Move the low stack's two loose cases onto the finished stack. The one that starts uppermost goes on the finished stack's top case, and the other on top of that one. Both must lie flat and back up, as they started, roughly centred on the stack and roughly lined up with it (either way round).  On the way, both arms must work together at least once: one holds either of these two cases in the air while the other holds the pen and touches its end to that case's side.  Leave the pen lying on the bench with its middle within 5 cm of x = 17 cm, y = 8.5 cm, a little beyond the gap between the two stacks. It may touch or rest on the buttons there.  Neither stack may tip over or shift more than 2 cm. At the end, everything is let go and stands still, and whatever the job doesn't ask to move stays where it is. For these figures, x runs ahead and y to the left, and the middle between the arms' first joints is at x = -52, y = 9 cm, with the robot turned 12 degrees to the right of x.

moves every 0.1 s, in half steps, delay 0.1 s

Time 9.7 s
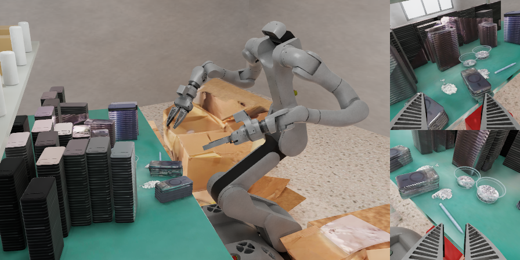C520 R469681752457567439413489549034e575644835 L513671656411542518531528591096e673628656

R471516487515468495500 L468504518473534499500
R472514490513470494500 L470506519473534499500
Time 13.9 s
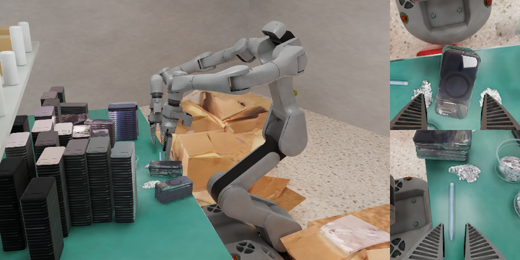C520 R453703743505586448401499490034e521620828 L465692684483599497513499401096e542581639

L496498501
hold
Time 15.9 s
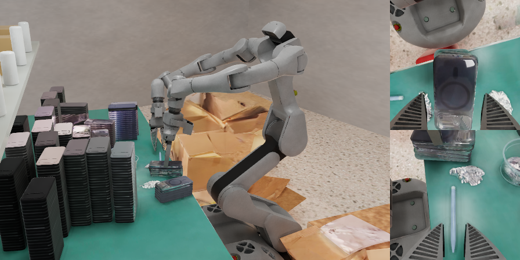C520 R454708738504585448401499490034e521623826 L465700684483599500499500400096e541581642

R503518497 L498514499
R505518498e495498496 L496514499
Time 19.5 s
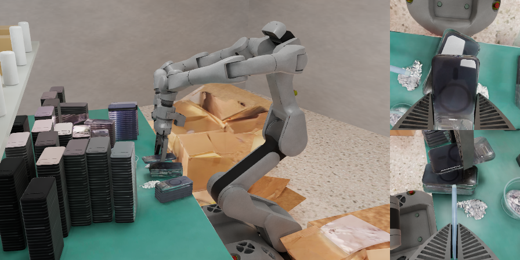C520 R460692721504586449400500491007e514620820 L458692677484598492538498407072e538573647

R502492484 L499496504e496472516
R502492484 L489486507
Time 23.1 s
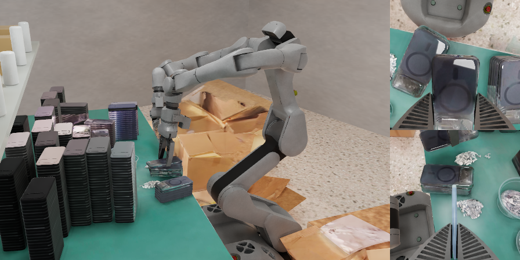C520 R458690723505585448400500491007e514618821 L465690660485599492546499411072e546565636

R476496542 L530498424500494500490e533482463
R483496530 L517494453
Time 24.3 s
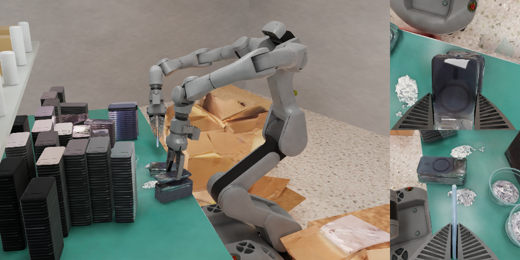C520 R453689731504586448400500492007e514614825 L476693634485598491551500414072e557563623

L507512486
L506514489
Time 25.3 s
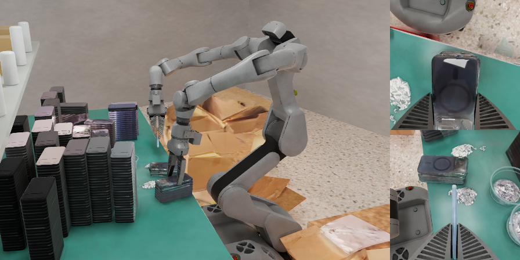C520 R453689732504586448400500491007e514613825 L477697631485599491551500414072e558565623

R504506501 L502502494
R504506501 L501502496
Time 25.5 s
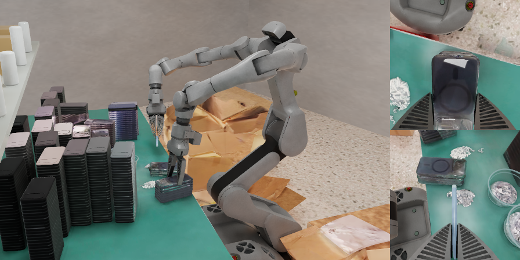C520 R453688731504585448400499491007e514613825 L477697631485599491551500414072e558565623

R504504501 L501502496
hold
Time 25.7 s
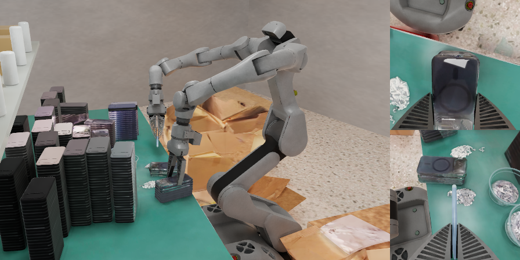C520 R453689732504586449400500491007e514613825 L477697631485599491551500414072e558565623

hold
hold
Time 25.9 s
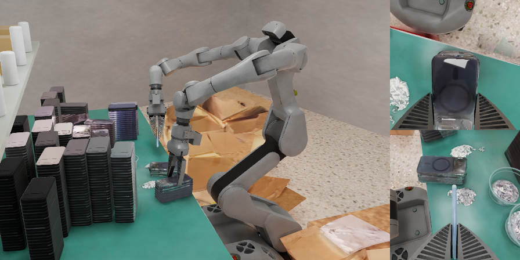C520 R453689732504586448400500491007e514613825 L477697631485599491551500414072e558565623

hold
L503500499500500500526
L503498499500500500526
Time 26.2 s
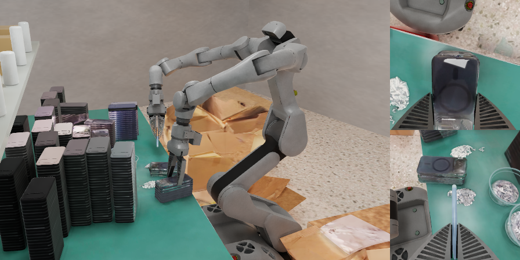C520 R453689732504586448400500491007e514613825 L477697631485599491551500414075e558565623

L500484500500500500518
L499472504
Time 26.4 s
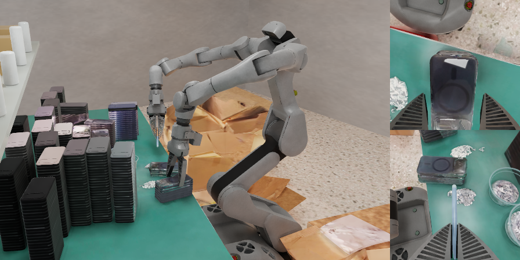C520 R453689732504586448400500491007e514613825 L477697630486598491551499414094e558565622

L495462526500512500500
L489456547500526500500
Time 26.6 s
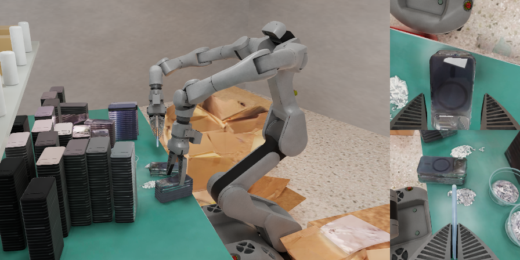C520 R453689732504586448400500491007e514613825 L478695630486599491550499413096e558564622

L485466565500528500500
L481478574502524501500
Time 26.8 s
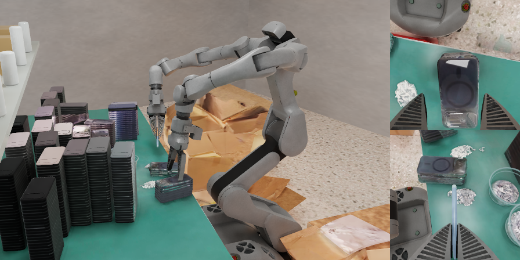C520 R453689732504586448400500491007e514613825 L477691635485599492542498409096e557562624

L482486579502522501500
L482490579499522502500
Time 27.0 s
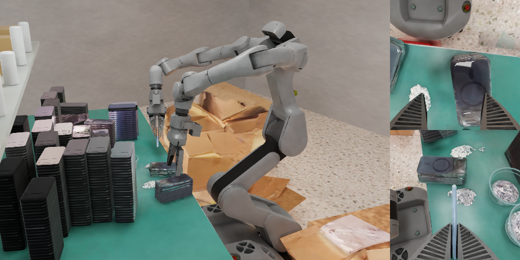C520 R453689732504586448400500491007e514613825 L475690642485599493535499406096e555561626

L484494579499522502500e477508521
L484496579502522501500e477512521
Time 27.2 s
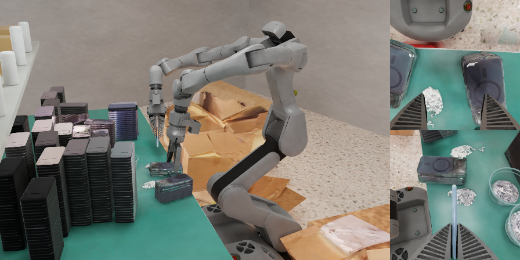C520 R453689732504586448400500491007e514613825 L473688650483598494528499404096e553561628

L491506576501520498500
L487506576501520498500
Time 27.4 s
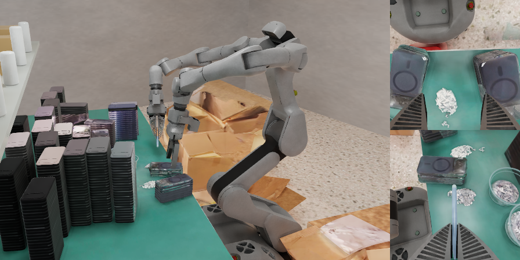C520 R453689732504586448400500491007e514613825 L472688658483598496521499402096e551562630

L484504577500522500500
L485508571500522500500
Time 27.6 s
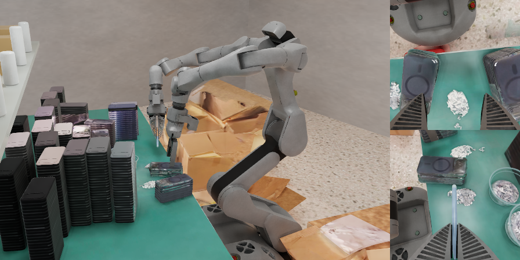C520 R453689732504586448400500491007e514613825 L470689665483599497514499401096e548562634

L487510564500518500500
L489508553500514500500
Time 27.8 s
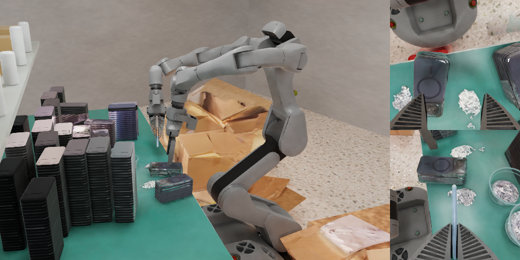C520 R453689732504586448400500491007e514613825 L469690671483599497507499400096e545563638

L492504546502512501500e487514519
L494502534502510501500e492514510
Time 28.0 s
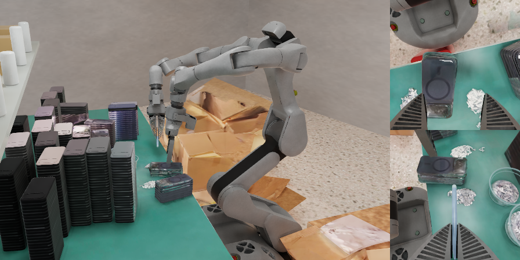C520 R453689732504586448400500491007e514613825 L468691676483599498502499400096e543564640

L497510525
L497510520
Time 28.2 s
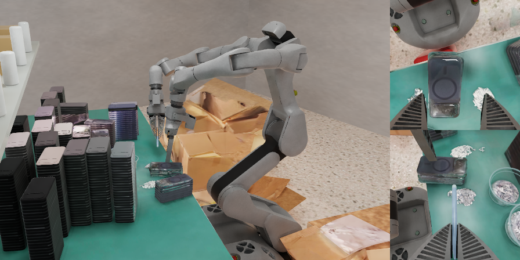C520 R453689732504586448400500491007e514613825 L468692679483599499499499400096e542565641

L496508518
L493504514
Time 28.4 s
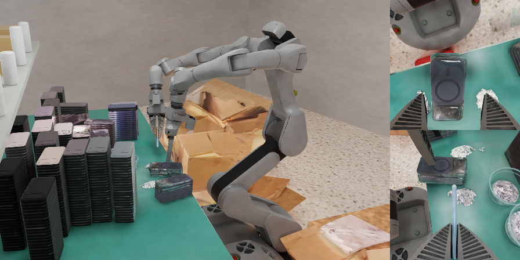C520 R453689732504586448400500491007e514613825 L468693681484599499498499400096e542566642

L491502512
L491502512
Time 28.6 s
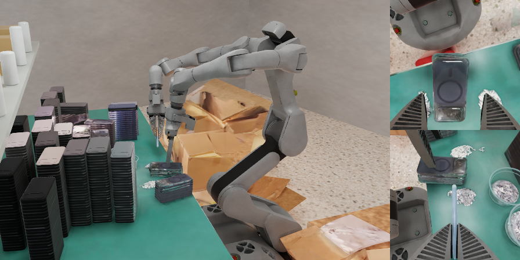C520 R453689732504586448400500491007e514613825 L468694682484599499498499400096e541567643

L491502512
L492502510
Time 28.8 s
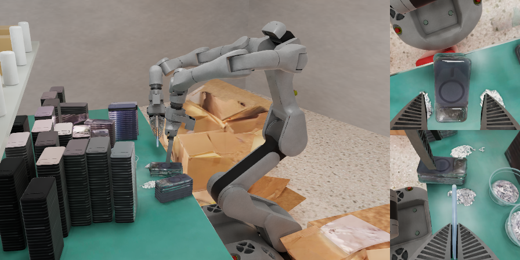C520 R453689732504586448400500491007e514613825 L468694683484599499498499400096e541567644

L493500506
L494498504
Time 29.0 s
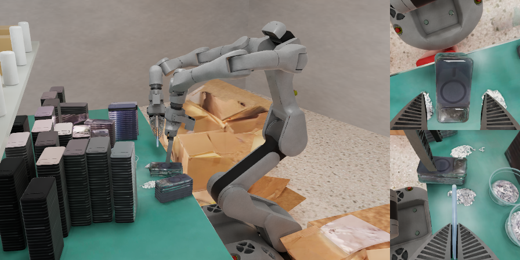C520 R453689732504586448400500491007e514613825 L468695683484599499498499400096e540568644

L495496502
L493496502
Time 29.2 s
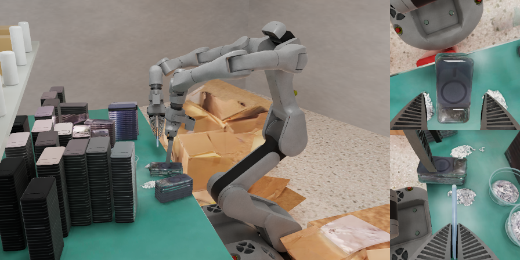C520 R453689732504586448400500491007e514613825 L467695684483599499498499400096e540568644

L497498501
hold
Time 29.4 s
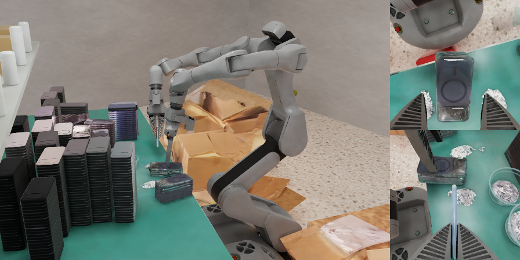C520 R453689732504586448400500491007e514613825 L467695684483599499498499400096e540568645

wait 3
L496516501
L493530502500504500500
L493536502
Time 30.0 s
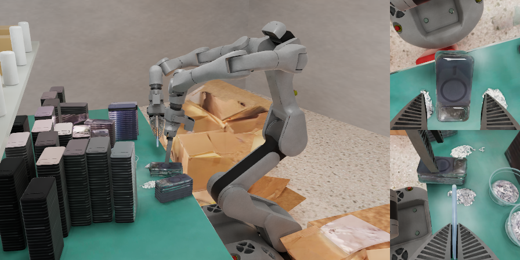C520 R453689732504586448400500491007e514613825 L465697684482598499498499400096e540569645

L500532500501504498500
L504518501
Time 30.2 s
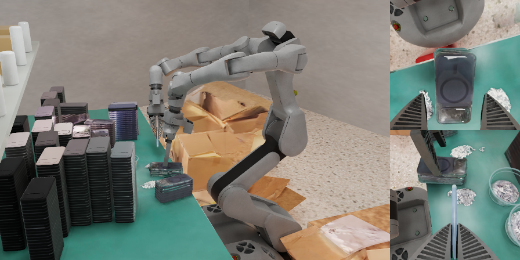C520 R453689732504586448400500491007e514613825 L465699684482598500497499400096e539570646

L504516501
L502518501
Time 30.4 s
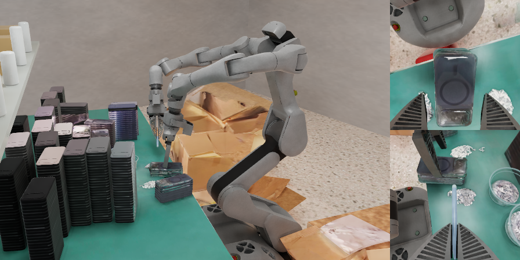C520 R453689732504586448400500491007e514613825 L465700684482598500497499400096e539572647

L503518499
L503516499
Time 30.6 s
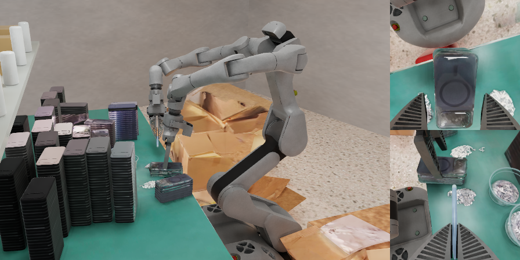C520 R453689732504586448400500491007e514613825 L464702684482598500497499400096e538572647

L503514499
L503514499
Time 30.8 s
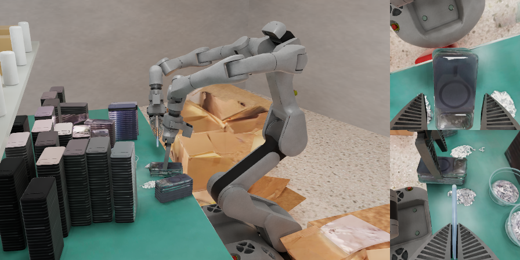C520 R453689732504586448400500491007e514613825 L464703684482598500497499400096e538573648

L500514500
L502512501
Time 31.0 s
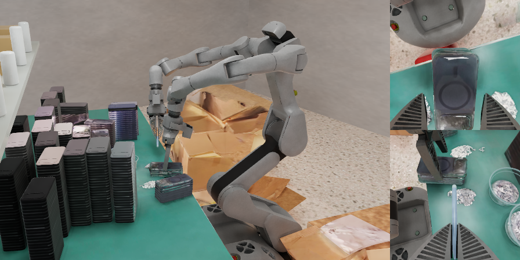C520 R453689732504586448400500491007e514613825 L464704684482598500497499400096e538574648

L504508499
L503504499
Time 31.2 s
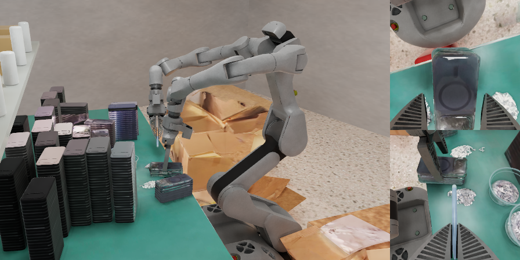C520 R453689732504586448400500491007e514613825 L464705684482598500497499400096e538574648

L503502499
L504504499
L504504499
L503502499
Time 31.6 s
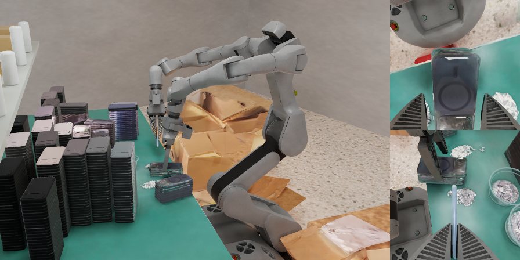C520 R453689732504586448400500491007e514613825 L464705684482598500497499400096e538574648

hold
hold
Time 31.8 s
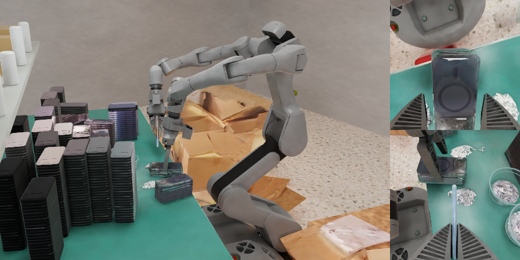C520 R453689732504586448400500491007e514613825 L464705684483599500496499400096e538574648

hold
hold
L500500500500500500467
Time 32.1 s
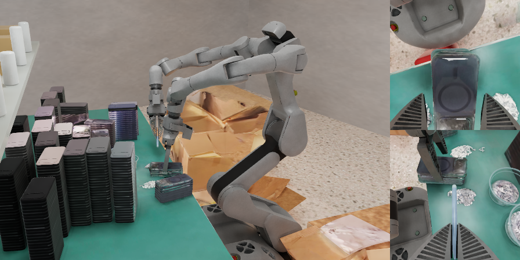C520 R453689732504586448400500491007e514613825 L464705684483599500496499400096e538574648

L500500500500500500467
L500500500500500500485
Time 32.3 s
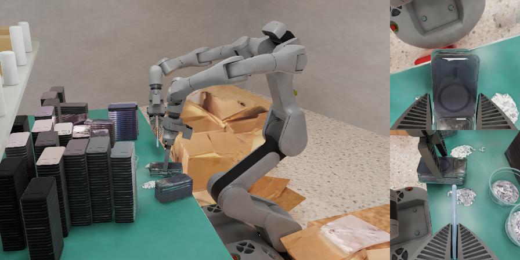C520 R453689732504586448400500491007e514613825 L464705684483599500496499400075e538574648

L500500500500500500492
L500500500500500500492
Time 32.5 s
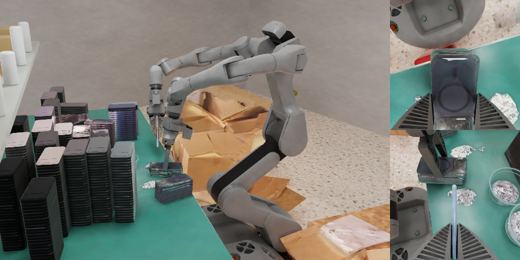C520 R453689732504586448400500491007e514613825 L464705684483599500496499400072e538574648

L500500500500500500492
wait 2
L501486496500490500490
L502470494500478500490
L501450473499472502490
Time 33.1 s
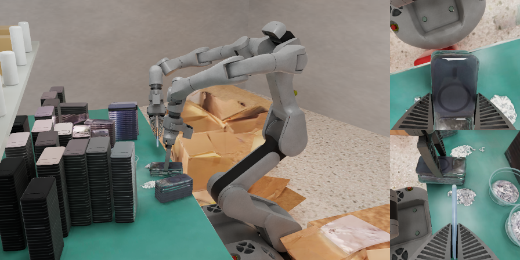C520 R453689732504586448400500491007e514613825 L465703683484599499503499400072e538573647

L505440453499472502490
L508446437499476502490
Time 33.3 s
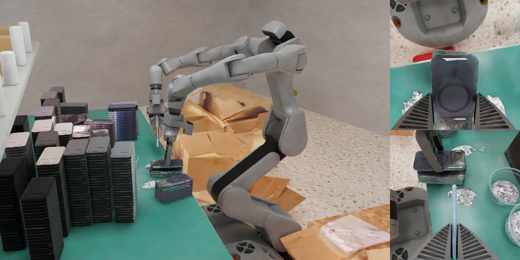C520 R453689732504586448400500491007e514613825 L466699680484599497510499401072e540571644

L510458433501478503490
L510466438502480501490
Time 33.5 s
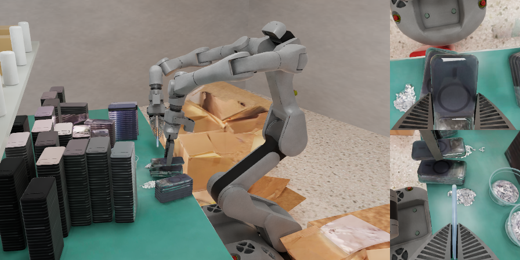C520 R453689732504586448400500491007e514613825 L467695674484599496518499402072e543568640

L511474434500480500490
L513478430497480501490
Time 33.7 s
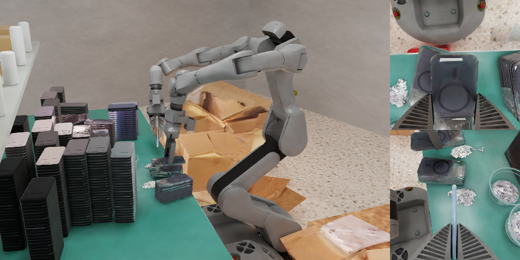C520 R453689732504586448400500491007e514613825 L468692668484599496524500403072e546567635

L515482435499480502490
L515484435500480500490
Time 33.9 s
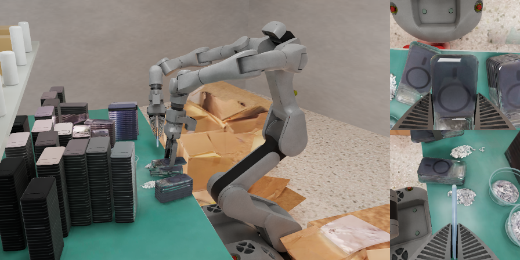C520 R453689732504586448400500491007e514613825 L470690660484599494532499405072e549565631

L515488429500478500490
L513490435500480500490
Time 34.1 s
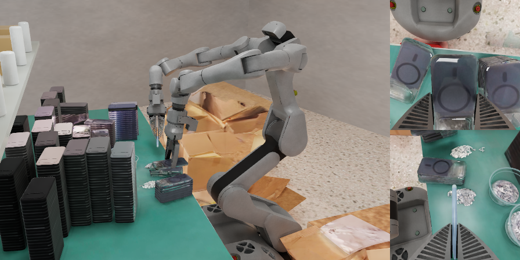C520 R453689732504586448400500491007e514613825 L472689655485599493536499407072e552565629

L516496433500480500490
L516500433500480500490
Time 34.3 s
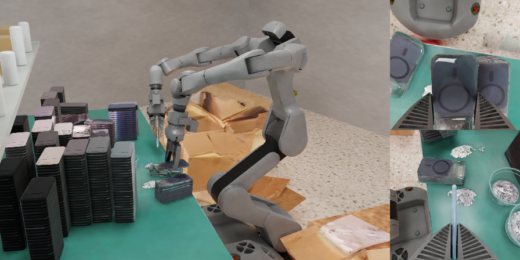C520 R453689732504586448400500491007e514613825 L473689646485599492544499410072e555564625

L516502438500482500490
L510500461500488500490
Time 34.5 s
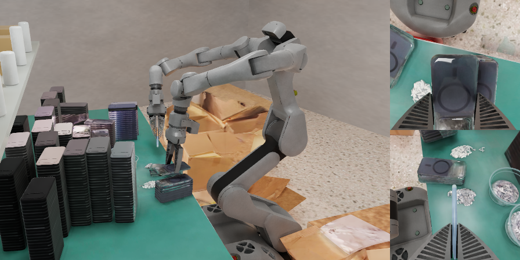C520 R453689732504586448400500491007e514613825 L475689641486599491548499412072e557565624

L507506469
L507510470
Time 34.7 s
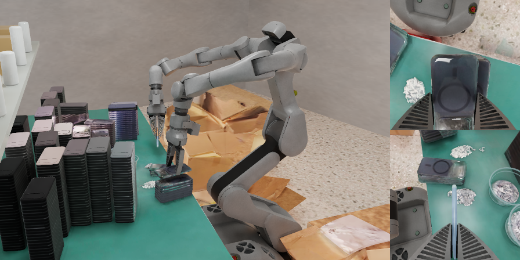C520 R453689732504586448400500491007e514613825 L476689638486599491550499414072e558565622

L507512470e505494498
L506510477e503494499
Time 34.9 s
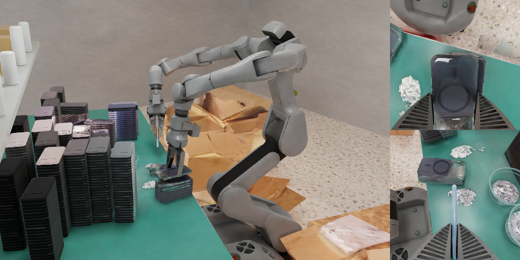C520 R453689732504586448400500491007e514613825 L477691635486599491551499414072e559565622

L498500482
L498500487
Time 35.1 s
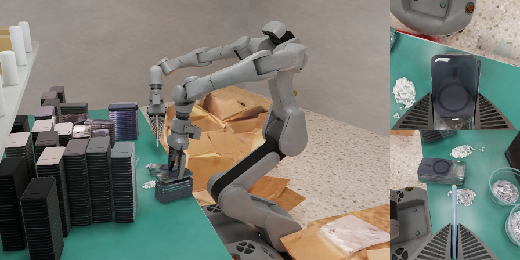C520 R453689732504586448400500491007e514613825 L477692633486599491551499414072e559565622

L500504489
L500508494
